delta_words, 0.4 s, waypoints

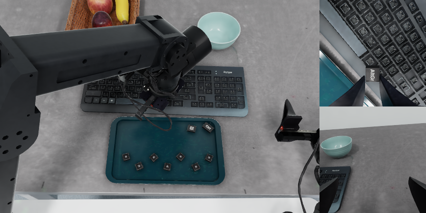R 307 496 275, -1 24 97, 100 7 -1, 88. L 6 569 338, -3 97 23, 62 -16 76, 15. Camera 623, 0 87 48, 100 0 0

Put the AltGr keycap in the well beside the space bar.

R right 0 L left 6 down 12 away 12 tipaway 2 ccw 18 tipright 1 close 7
